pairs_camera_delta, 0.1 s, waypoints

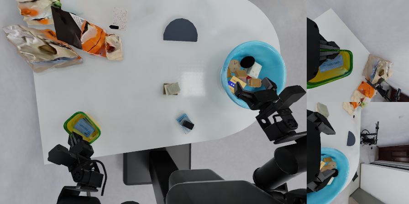R 360 -89 644, -20 -83 51, 98 -16 13, 107. L -322 140 689, -53 -52 67, 74 -67 7, 6. Camera 837, 13 3 -99

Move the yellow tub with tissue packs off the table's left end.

L: position x=+0 y=+1 z=-8 rotation rx=+0.1 ry=-0.4 rz=-0.2 grip=-6
